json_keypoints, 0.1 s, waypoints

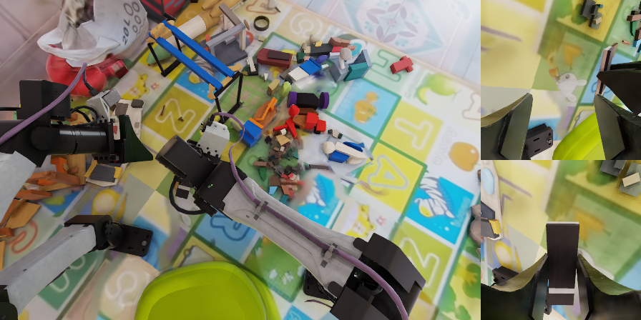R 202 138 101, 40 42 -81, 0 -89 -46, 30. L 208 259 143, 39 -47 -79, 3 -85 52, 71. Camera 95 -19 697, 26 6 -96, 21 -98 0
{"right": {"points": [153.3, 87.3, 198.9, 201.7, 159.9, 112.8, 201.8, 115.4, 89.9]}, "left": {"points": [161.1, 315.8, 237.7, 208.7, 220.4, 166.2, 206.3, 298.1, 118.8]}}

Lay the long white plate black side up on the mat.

{"right": {"points": [149.6, 98.5, 169.8, 194.4, 134.3, 62.6, 194.4, 95.2, 56.8]}, "left": {"points": [149.4, 322.4, 234.2, 194.3, 246.0, 141.1, 191.8, 333.9, 113.4]}}
